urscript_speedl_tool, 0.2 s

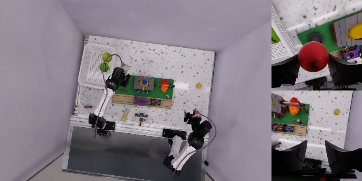R 377 1193 -116, -3 66 75, 100 1 2, 56. L -123 1285 130, 20 92 34, 91 -4 -42, 77. Camera 1429, -1 100 4, 100 1 0

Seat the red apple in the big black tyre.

speedl(in_tool([0.000, 0.000, 0.000, 0.00, 0.00, 0.00]), a=5) # right
rq_move(91) # right
speedl(in_tool([-0.036, 0.013, 0.079, 0.02, -0.01, 0.01]), a=5) # left
rq_move(50) # left
